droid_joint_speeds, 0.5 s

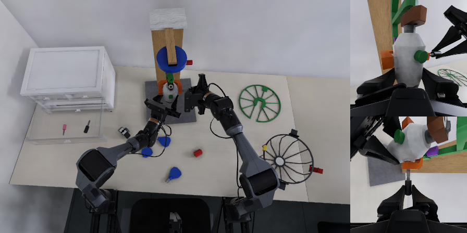R joints 18 99 -90 7 39 -81, 444 -73 280, 64 36 -68, 70 8 71, 16. L joints -43 105 -52 -23 -50 15, 433 27 242, 93 -37 -1, -37 -93 1, 58. Camera -6 -3 1088, 37 0 -93, 6 -100 2

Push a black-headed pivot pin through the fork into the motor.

[0.00, 0.00, 0.00, 0.00, 0.00, 0.00, 0.89, 0.00, 0.00, 0.00, 0.00, 0.00, 0.00, 0.45]
